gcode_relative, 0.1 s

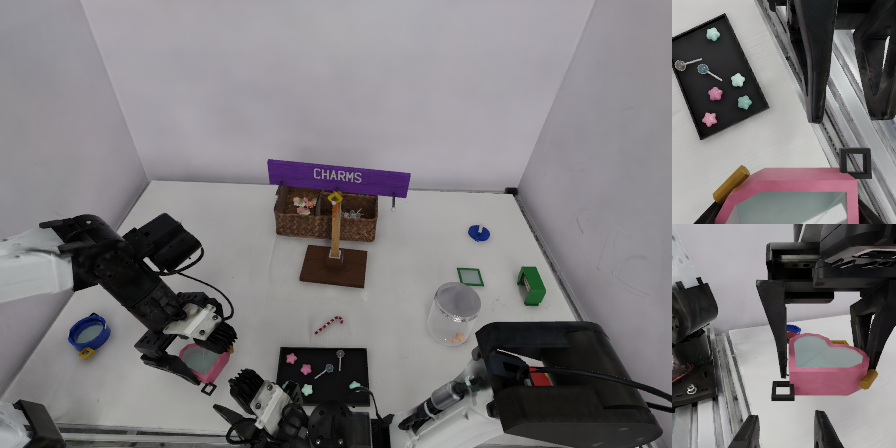R 70 132 144, 42 91 -6, 91 -42 5, 30. L 133 177 148, -18 -51 -84, -91 41 -5, 67. Camera -163 -11 691, 75 0 -67, 2 -100 2

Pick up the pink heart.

T1 G91 G1 X0.7 Y2.8 Z-0.9 A0.0 B0.0 C0.0 S29.4
T2 G91 G1 X0.0 Y0.0 Z0.0 A0.0 B0.0 C0.0 S62.7
